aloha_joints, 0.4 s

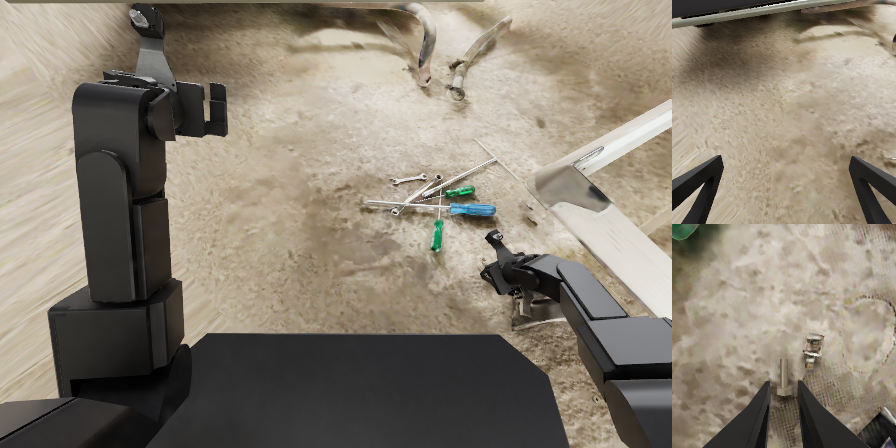R joints -12 24 6 -43 -3 35 28, 484 -363 19, 31 16 -94, 45 -89 0, 20. L joints 18 -10 1 112 4 -2 -73, 605 255 450, 83 6 -55, -1 -99 -13, 99. Torso joints 326. Base. Camera 220 27 756, 49 0 -87, 0 -100 0
[0.308, -0.176, 0.016, 1.962, 0.076, -0.043, -1.281, 0.99, -0.215, 0.421, 0.111, -0.744, -0.059, 0.604, 0.490, 0.20, 0.326, 0.000, 0.000, 0.000]

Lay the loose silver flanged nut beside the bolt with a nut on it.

[0.308, -0.176, 0.016, 1.962, 0.076, -0.043, -1.281, 0.99, -0.039, 0.437, -0.060, -1.121, -0.229, 0.537, 0.808, 0.21, 0.326, 0.000, 0.000, 0.000]
